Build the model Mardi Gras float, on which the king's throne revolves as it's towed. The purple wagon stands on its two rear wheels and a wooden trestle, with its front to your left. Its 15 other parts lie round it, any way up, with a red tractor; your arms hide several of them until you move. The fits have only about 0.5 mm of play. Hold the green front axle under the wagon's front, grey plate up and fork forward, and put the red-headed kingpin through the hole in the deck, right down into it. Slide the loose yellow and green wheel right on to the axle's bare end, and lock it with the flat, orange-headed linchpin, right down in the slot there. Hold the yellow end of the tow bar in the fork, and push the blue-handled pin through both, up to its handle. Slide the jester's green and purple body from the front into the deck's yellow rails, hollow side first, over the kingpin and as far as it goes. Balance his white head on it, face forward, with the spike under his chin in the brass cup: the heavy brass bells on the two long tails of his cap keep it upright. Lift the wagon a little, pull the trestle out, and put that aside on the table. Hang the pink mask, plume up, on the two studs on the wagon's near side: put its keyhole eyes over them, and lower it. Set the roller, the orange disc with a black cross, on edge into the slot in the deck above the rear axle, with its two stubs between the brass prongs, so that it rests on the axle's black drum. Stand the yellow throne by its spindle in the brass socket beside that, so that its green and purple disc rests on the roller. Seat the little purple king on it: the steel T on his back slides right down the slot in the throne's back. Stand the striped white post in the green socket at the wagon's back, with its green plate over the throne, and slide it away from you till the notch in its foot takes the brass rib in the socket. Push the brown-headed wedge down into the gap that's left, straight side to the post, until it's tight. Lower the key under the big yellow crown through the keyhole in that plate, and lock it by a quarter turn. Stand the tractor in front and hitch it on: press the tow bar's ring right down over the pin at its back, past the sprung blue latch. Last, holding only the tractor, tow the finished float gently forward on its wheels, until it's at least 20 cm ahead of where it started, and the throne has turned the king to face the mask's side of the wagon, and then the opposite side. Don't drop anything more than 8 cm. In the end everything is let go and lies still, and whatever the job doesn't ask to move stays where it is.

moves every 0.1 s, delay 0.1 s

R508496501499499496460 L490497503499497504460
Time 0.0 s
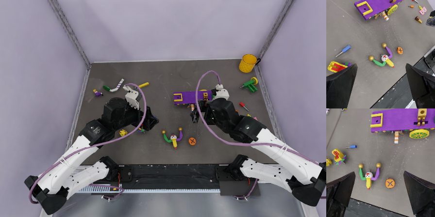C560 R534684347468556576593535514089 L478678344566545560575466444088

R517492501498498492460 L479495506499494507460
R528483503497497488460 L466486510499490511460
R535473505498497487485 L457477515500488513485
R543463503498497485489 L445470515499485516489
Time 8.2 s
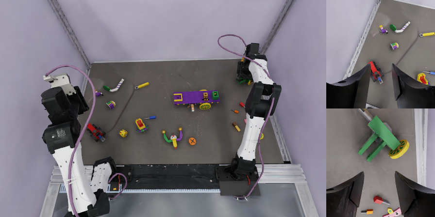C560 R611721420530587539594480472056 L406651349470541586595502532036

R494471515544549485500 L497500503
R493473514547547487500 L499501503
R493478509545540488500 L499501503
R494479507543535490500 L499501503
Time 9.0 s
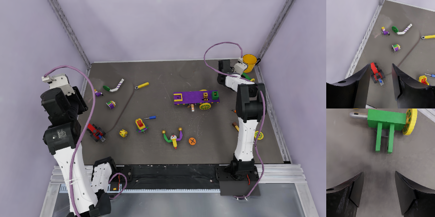C560 R598731422567558547559496420056 L405651349468539586594502534036

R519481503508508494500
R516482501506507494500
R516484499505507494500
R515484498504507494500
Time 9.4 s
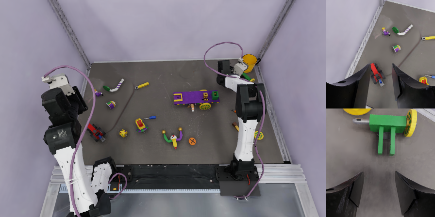C560 R598730424568555548558501418056 L405651350467539586594502535036

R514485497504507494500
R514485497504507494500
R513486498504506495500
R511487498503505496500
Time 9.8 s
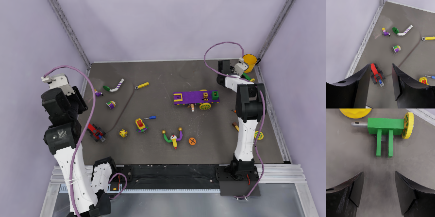C560 R600729424570553547556500417056 L405651350467539586594502535036

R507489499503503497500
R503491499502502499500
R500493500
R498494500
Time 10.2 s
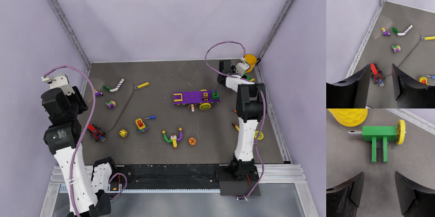C560 R603728423574550545553500415056 L405651350467539586594502535036

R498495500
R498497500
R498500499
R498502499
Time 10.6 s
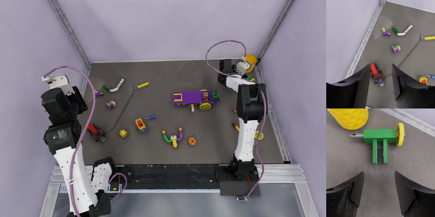C560 R603726424574549546552502415056 L405651350467539586594502535036

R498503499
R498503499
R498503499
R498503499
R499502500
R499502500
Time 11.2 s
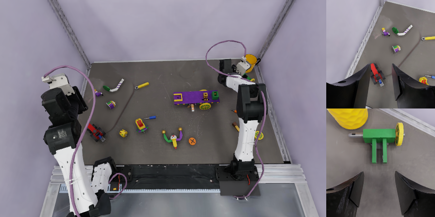C560 R603726423574550546552501415056 L405651350467539586594502535036

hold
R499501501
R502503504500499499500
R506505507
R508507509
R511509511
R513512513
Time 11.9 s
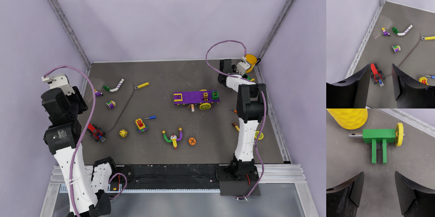C560 R603726423574550546552501415056 L405651350467539586594502535036

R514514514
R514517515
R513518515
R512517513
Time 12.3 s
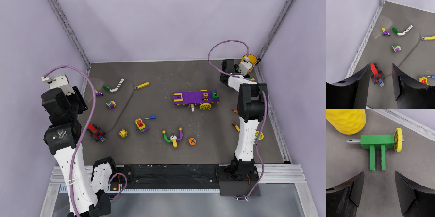C560 R607727425574550545552501414056 L405651350467539586594502535036

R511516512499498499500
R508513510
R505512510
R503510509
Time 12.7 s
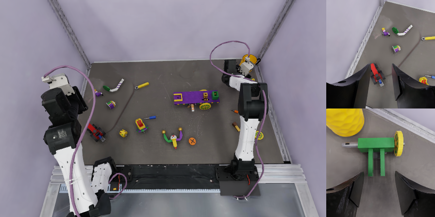C560 R609729426574550545552501414056 L405651350467539586594502535036

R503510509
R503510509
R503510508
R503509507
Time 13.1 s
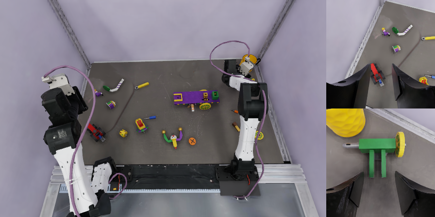C560 R610730427574550546552501415056 L405651350467539586594502535036

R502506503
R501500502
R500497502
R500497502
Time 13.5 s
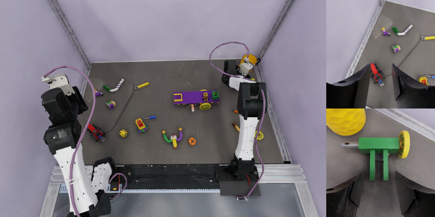C560 R610732428574550546553499415056 L405651350467539586594502535036

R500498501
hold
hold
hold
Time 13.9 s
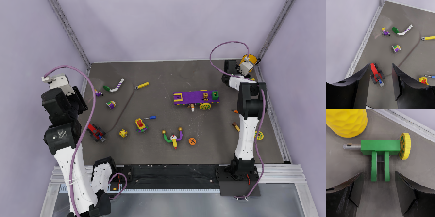C560 R610731428574549546553500415056 L405651350467539586594502535036

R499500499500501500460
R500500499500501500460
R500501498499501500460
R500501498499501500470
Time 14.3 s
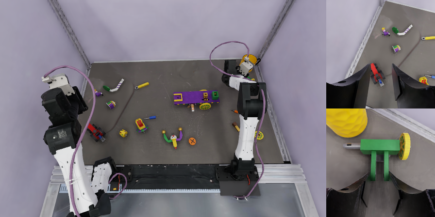C560 R610731428574549546553500415030 L405651350467539586594502535036

R500501498499501500470
R500501498499501500470
R500498497
R500495497498500500490
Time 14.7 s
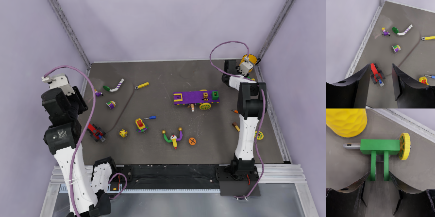C560 R610731428574550546553500415030 L405651350467539586594502535036

R497492497498499499490
R495488497497498499490
R491486497496496498490
R488483495495494497490
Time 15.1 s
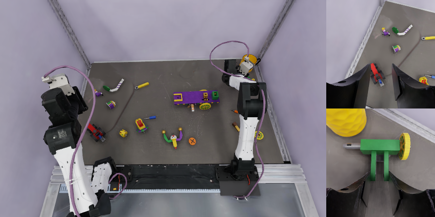C560 R610731428574550545553498415030 L405651350467539586594502535036

R483480495493491496490
R477477494492489495490
R471474493491486494490
R468471494490484494490
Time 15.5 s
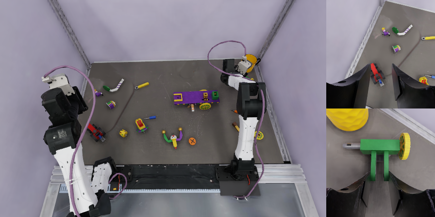C560 R608731427573551545556493418031 L405651350467539586594502535036

R466468494490482492490
R465465493489481491490
R460463492488479490490
R456463491486477489490
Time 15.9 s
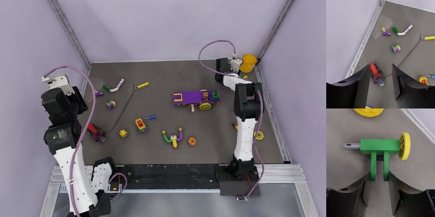C560 R597728425568553550569478431030 L405651350467539586594502535036

R449461490484473486490
R444459490483470485490
R436454490483466482490
R429450490483463481490
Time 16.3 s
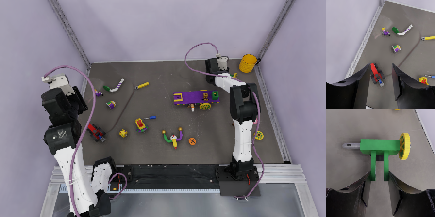C560 R584724422562556555578461451030 L405651350467539586594502535036

R424447490484461479490
R422446490485460479490
R422449488487460478490
R424453486487460477490
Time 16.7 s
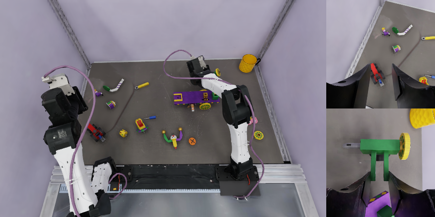C560 R558716419547558566579439497030 L405651350467539586594502535036

R424456484489460476490
R423458484490460476490
R422463483491460475490
R421470482491460474490
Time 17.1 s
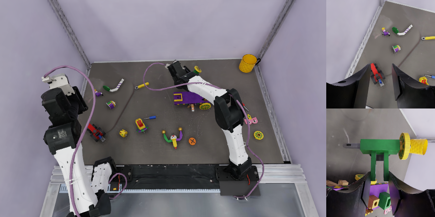C560 R533707414531559575559426533030 L405651350467539586594502535036

R421480481492460472490
R420491479492460471490
R421497476493460470490
R420497475494460470490
